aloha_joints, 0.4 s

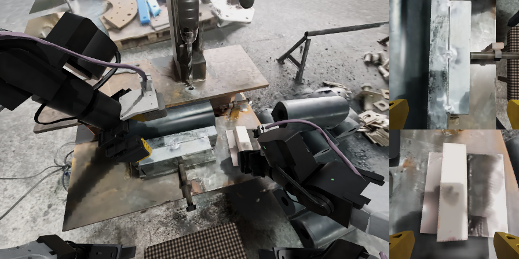R joints 37 68 34 -20 19 22, 270 -175 90, 65 8 -76, 13 -99 1, 69. L joints -27 84 87 -73 19 44, 253 120 234, 14 -44 -89, -96 -28 -2, 82. Camera 56 1 551, 55 2 -84, 2 -100 -1
[-0.471, 1.458, 1.512, -1.277, 0.340, 0.762, 0.87, 0.637, 1.186, 0.601, -0.347, 0.329, 0.392, 0.73]

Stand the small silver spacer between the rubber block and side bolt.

[-0.463, 1.455, 1.499, -1.285, 0.362, 0.779, 0.87, 0.650, 1.190, 0.595, -0.340, 0.355, 0.421, 0.72]
